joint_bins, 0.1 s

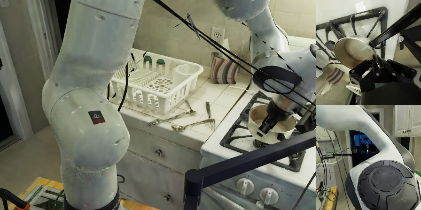R joints -42 20 -4 -125 42 142 -146, 434 -363 79, 31 23 -92, -89 41 -20, 7. Camera -368 -266 628, 81 26 -52, 30 -95 0

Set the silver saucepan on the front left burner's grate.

128 129 128 128 128 128 128 1
